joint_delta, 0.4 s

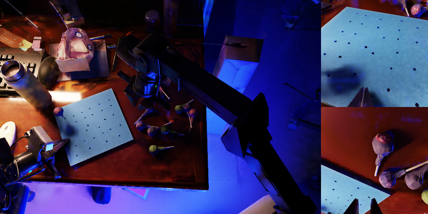R joints 16 139 137 -81 -15 85, 463 -108 78, 0 28 -96, -92 -39 -11, 14. L joints -4 138 94 -17 64 59, 496 122 17, 17 -91 -37, -98 -19 1, 0. Camera 158 -3 766, 36 -21 -91, -51 -86 0

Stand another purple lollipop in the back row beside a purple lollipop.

R498502499481503533501 L500502500492492501500
